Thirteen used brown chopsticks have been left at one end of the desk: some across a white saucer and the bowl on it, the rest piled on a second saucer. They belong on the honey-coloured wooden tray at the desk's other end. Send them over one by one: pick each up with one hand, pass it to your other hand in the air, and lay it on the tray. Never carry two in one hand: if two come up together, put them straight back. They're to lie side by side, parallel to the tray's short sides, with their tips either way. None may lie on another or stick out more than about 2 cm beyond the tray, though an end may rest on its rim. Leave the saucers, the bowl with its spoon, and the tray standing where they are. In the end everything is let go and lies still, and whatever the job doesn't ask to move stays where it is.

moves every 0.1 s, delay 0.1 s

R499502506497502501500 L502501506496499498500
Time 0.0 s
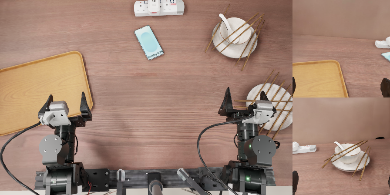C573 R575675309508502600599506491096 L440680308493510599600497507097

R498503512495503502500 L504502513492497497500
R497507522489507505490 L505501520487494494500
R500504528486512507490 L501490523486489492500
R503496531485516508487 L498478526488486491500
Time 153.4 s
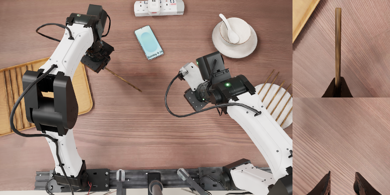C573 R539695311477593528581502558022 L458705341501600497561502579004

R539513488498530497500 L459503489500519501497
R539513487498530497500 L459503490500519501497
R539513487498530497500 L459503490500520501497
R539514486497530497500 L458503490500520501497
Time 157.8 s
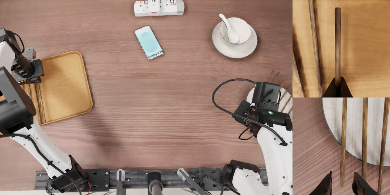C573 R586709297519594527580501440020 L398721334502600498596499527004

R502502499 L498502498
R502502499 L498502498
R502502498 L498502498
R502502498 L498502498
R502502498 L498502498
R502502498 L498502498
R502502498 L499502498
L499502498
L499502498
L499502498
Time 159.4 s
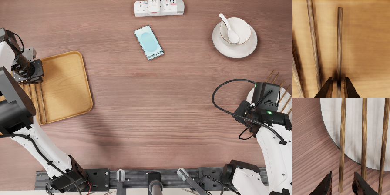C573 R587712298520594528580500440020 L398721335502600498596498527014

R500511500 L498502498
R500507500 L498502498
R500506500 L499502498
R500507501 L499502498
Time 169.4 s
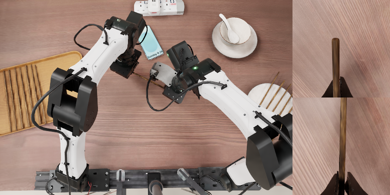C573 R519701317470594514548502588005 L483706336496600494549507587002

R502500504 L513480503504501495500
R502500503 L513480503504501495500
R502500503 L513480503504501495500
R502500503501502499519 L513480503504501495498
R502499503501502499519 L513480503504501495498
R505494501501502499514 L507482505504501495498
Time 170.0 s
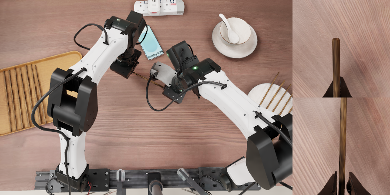C573 R519701317470594514548502588022 L484705336497600494550506587002

R508488499 L499485507503500496498
R519486494501506500500 L484488511503500497498
R528483491503509500500 L476489514503501498498
R539486488504515500500 L465491515503504498498
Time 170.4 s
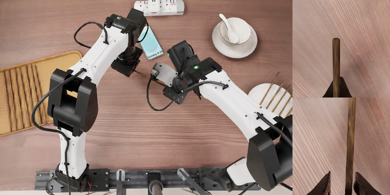C573 R522696316469594518551501586022 L481704338499600495549505587002

R546497481502519498500 L462492514503507499498
R548507477499523497500 L462494510503510499498
R549510477498526497500 L461495505503512499498
R548510478499528497500 L460496500502514499498
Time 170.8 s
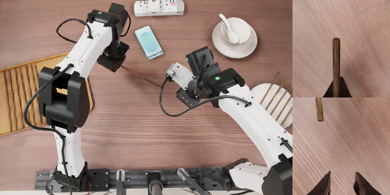C573 R535695311474593525568499574022 L470704341500600495555504584002

R547509479499529497500 L459499497502514499498
R545510479499529497500 L459501496501515500498
R545510480499529497500 L460501494501516500498
R544511479498529496500 L460501495501517500498
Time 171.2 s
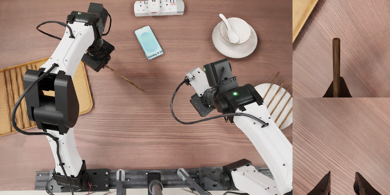C573 R545695307481593531583498556022 L459705341500600495563503578002

R544511479498529496500 L460501495501517500498
R543512479498529496500 L460501495501517500498
R543512479499530496500 L460502495501518500498
R542512479498530496500 L460501495502518500498
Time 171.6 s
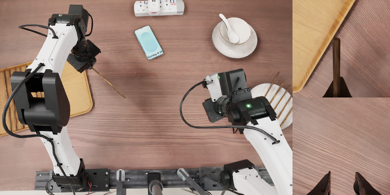C573 R556696303492593535594496533022 L446706341501600495572503569002

R542512479498530496500 L460501495502518500498
R542512479498529496500 L460501494501518500498
R541513477498529496500 L460501494501518500498
R541513477498529496500 L460502495501518500498
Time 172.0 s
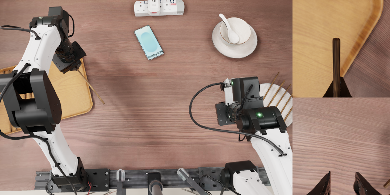C573 R567696299504593535600494505022 L434707341501600495581501558002

R541513476498529497500 L460504495501518501498
R542512475497528497500 L461505496501517501498
R541512474497528497500 L460506497501517501498
R541513474496527496500 L459507497500516501498
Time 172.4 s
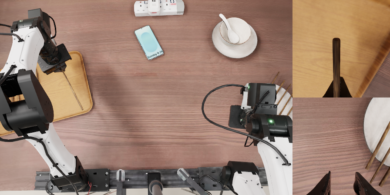C573 R581697294517593532596492473022 L421707339502600497589500545002

R541514473496526496500 L459509499500516501498
R542514471496525497496 L459512501500515501498
R541514472496524497500 L460514500500514501498
R527512478497516498500 L471512501500511501498
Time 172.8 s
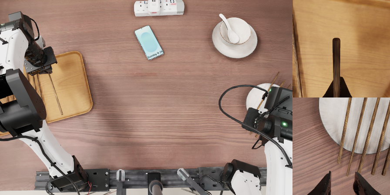C573 R593698288525593525586490450020 L410709339502600497593499536002

R522516482496511498500 L477515501500509501498
R520520483496509498500 L480518502500507501498
R520522483496509498500 L481520502500506501498
R514520484495506499500 L483518500499504500498
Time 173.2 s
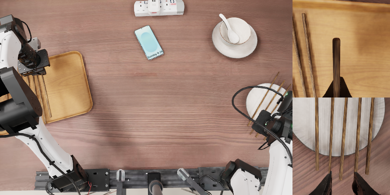C573 R601700286530593523579489440020 L405713339502600498596499529002

R509520486496504500500 L488516499
R506521489496502500500 L491515500
R503522489496501500500 L493515501
R501521489496500500500 L494517498
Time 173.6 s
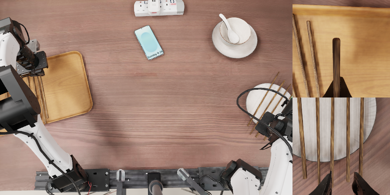C573 R603703285531593521578488438020 L403715340501600498596499528002

R501520489497501500500 L495518496
R502519489 L495519494
R502520489497501501500 L496521492
R500518489497501501500 L497520491497500499498
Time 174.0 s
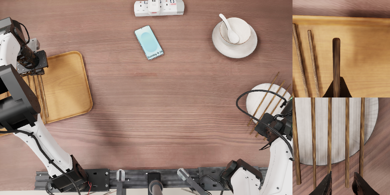C573 R605706285532593521577487438020 L402717342500600501596499527002

R498515490497500501500 L498519489496500499498
R497512491497500501500 L498516489496500499498
R497511491 L498515490496500499498
R497511491 L498515490496500499498
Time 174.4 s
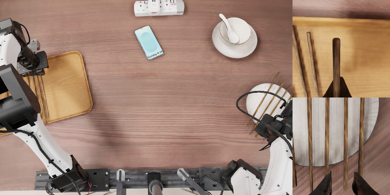C573 R605707284531593520578487438020 L402718341501600500596499527002

R498511492 L498515490496500499498
R497511492 L498515490496500499498
R497511492 L498515490496500499498
R498510492 L498513492497501499498
R498510492 L498508495
R498510492 L498503498
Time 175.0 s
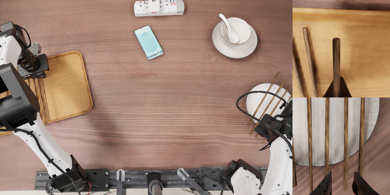C573 R605707284531593520578487438020 L402721340502600498596499527002

R497510492 L498503498
R498510492 L498503498
R498508492 L498503498
R499507493 L498503498
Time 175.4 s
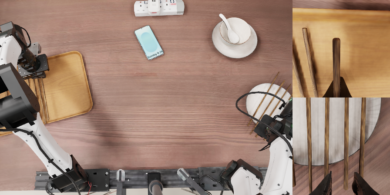C573 R605708284531593519578487439020 L402721339502600498596499527002

R498507494 L498503498
R498507494 L498503498
R498507494 L498503498
R498507494 L498503498
R498507494 L498503498
R499507494 L498503498
R499504495 L498503498
R500503496 L498503498
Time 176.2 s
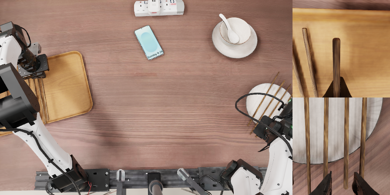C573 R604709283530593518578487439020 L402721339502600498596499527002

R500503497 L498503498
R500503497 L498503498
R500503496 L498503498
R500503496 L499503498
R500503496 L499503498
R499503497 L499503498
R499503497 L499503498
R500502497 L499503498
R500501498 L499503498
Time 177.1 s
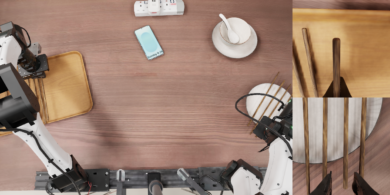C573 R604709283530594518578487438020 L402721339502600498596499526002

R500501498 L499503498
R500501498 L499503498
R500501498 L499503498
R500501498 L499503498
R500502498 L499503498
L499503498
L499503498
L499503498
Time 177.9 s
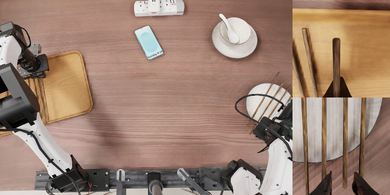C573 R604710282530594518578487438020 L402721339502600498596499526002

L499503498
R501504498 L498503498502499501498
R502509496500498500500 L498503499504499502498
R501512495 L498504499506499502498
R500512497500497501500 L499504499506499502498
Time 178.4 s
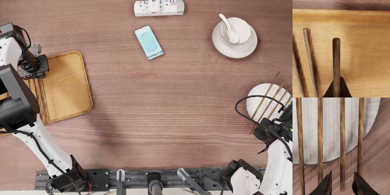C573 R605712281532593518577486438020 L402721340500600502596499526002

R500510499500497501500 L499504499505499502498
R499507500 L500504498
R498507500 L500504498502500500498
R499509500 L500504499503500500498
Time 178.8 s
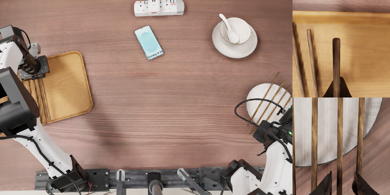C573 R606714281532593519578486439020 L402720340498600507596500527002

R499509500 L500505499503500500498
R498508500 L500505498
R498507500 L501505498
R498505500 L501505498
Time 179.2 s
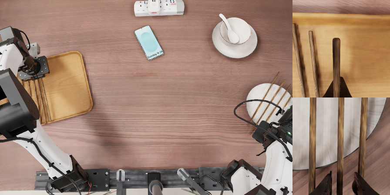C573 R606716281532593519578486440020 L401720340497599510596500527002

R498504500 L501505498
R498503500 L501505498
R498502500 L501505498
R498502500 L501505498
R498502500 L501505498
R498502500 L501505498
R498502500 L501505498
R498502500 L501505498
R498502500 L501505498
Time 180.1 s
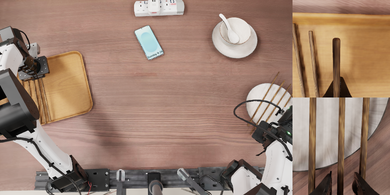C573 R606717281531593519579486440020 L401720340497599510596500527002

L501505498
L501505498
L501505498
R500501500500500500480 L501505498500500500514
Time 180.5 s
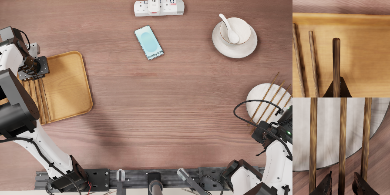C573 R606717281531593519579486440013 L401720340497599511596500527004

R500500500500500500480 L501505498500500500512
R500500500500500500494 L500505497500499500508
R500500500500500500495 L500500500500500500500
R500500500500500500495 L500500500
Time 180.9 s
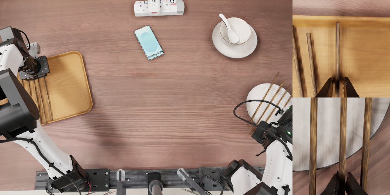C573 R606717281531593519579486440005 L402720341498599512596499526013

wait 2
R504484505502500498495 L497482507503500501500
R507467511505500496495 L494464512506500503500
R506453514505496496495 L498455513506499503500
R505445517506492495495 L502446516507499504500
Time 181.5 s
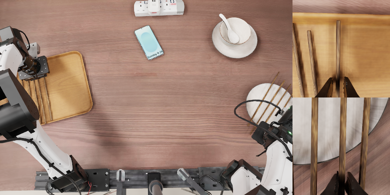C573 R605713281530594518579487440005 L402719340499599510596499527013

R492452521506486496495 L512445516508496504505
R480461523505482496495 L520445516508494504505
R470472526505479498495 L530449516508492503507
R466478527505479498495 L534454515508490503505
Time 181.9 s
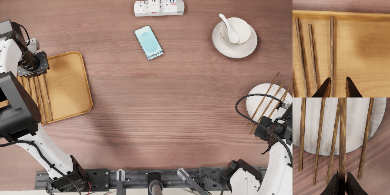C573 R599703285527593525588487454005 L407711341498600509596500529020

R464481526504479499495 L535458513507487502507
R463482525504479499495 L535460510506486502505
R463482524504479500495 L535463508505485501508
R462484523504479501495 L535463509506484501506
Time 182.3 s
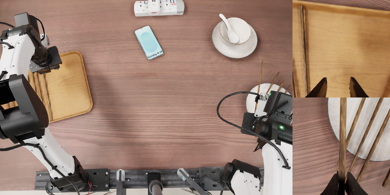C573 R585702292517593532598487483005 L420707341497600506592501538030

R461485523503479501495 L535463509506484501508
R460485523503478502495 L536462510507484501505
R459486523502478502495 L536462510507483501508
R459486524503477503495 L537462509507483501506
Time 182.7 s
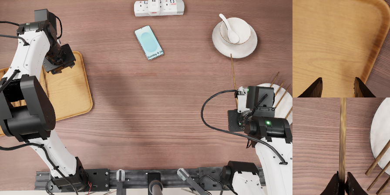C573 R572702296507594533599489509005 L432705340496600501587503549041

R458486525503476503495 L537463509507483500509
R457486525503475503495 L537464509507482500506
R455487525503474503495 L537465508507482500509
R454487525504474504495 L538467508506482499506
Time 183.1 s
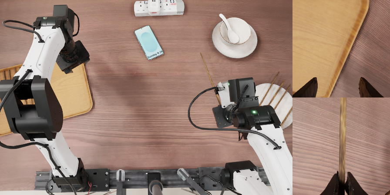C573 R559702301496595531594492534005 L444701340496600500580504560052

R453488525503474504495 L538470507505483499508
R452488524502473504495 L539472507505483499506
R451488524502473504495 L540477505503483498508
R450489524502474505495 L541481504502483498506
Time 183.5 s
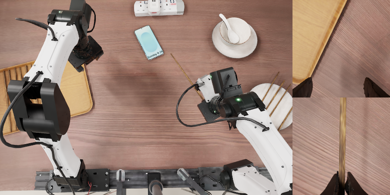C573 R546703306486596526582496558005 L455695340496600500572503570062

R449489523502475505495 L541483503501484497508
R448490522502475505495 L543482503502484497505
R448489522502476505495 L544484502502485496507
R448490522502477505495 L546486501502485496505
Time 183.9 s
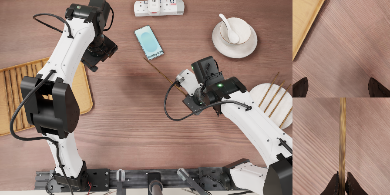C573 R535704311479596519568500573005 L466694340496600498564504577071

R450489522503479505495 L544493499501486496506
R453489521503481504495 L542498498501487496500
R465488516503487504495 L531496498501489497500
R477488511503492503495 L526499499502491497500
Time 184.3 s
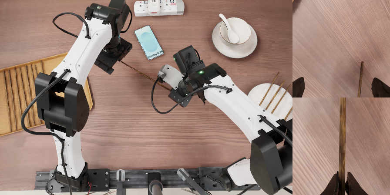C573 R523704316474595514554502584005 L476696338497600495557506582076

R485488506503495503495 L523501500503492497500
R487489506503496503495 L523503498502494497500
R488489505502497502495 L519505493500495498500
R488490505502497502495 L516506492499496498481
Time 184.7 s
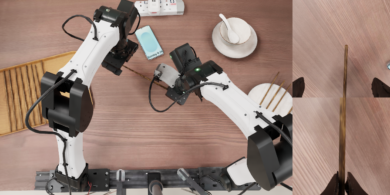C573 R522704317473595514552502585005 L481697339498600498552503585076

R488490505502497502495 L514506493499497498481
R489490504502498502495 L514505493499498499491
R489490504502498502495 L514505493
R489490504502498502495 L514505493
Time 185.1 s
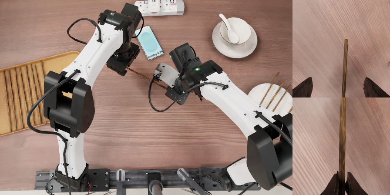C573 R522704317473595514552502586005 L483700338498600497551503586058

R489490504502498502495 L513505494
R490490504502498502495 L512504494
R492492504502498502495 L510502495
R495496502 L509500495
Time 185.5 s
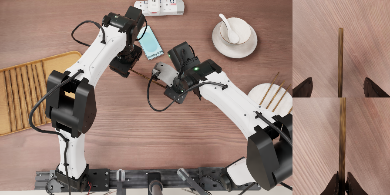C573 R520702318471595516551501586005 L484702337498600497551503586058

R496497501 L508498496
R497497501 L508498496
R497497501 L508498496
R497497501 L508498496
R497497501 L508498496
R497497501 L507498496
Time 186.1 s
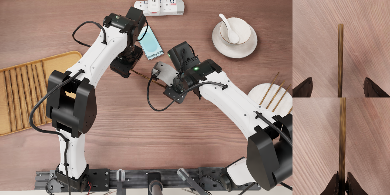C573 R520702318471595516551501586005 L485702337498600497551503586058

R497497501 L504498497
R497498501 L501498499
R498498501 L500498499
L500498499
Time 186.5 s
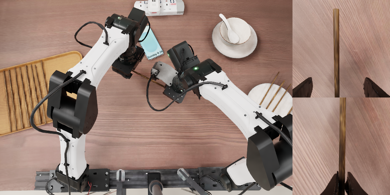C573 R519701318471594516550501587005 L486702336499600497550503586058

hold
L500498499
L500498499
L500498499
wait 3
L500498500501500499460
L500498500501500499460
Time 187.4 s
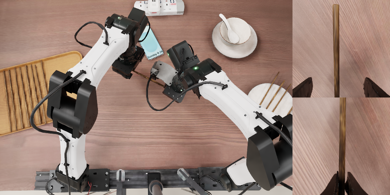C573 R519701318470594516550501587005 L486702336499600497550504586038

L500498500501500500463
L500496502501500499480
L500496502
L500496502
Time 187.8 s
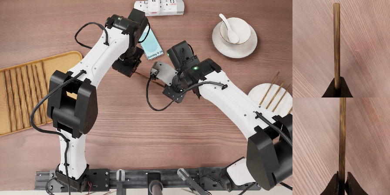C573 R519701318470594516550501587005 L486703336499600496550504586004

L500496502
L500496502
R501500500500501500519 L500496502
R501500500500501500519 L500496502
R504493498500501500514 L496496504
R507487497 L491496507
R518484493501504500500 L483496511
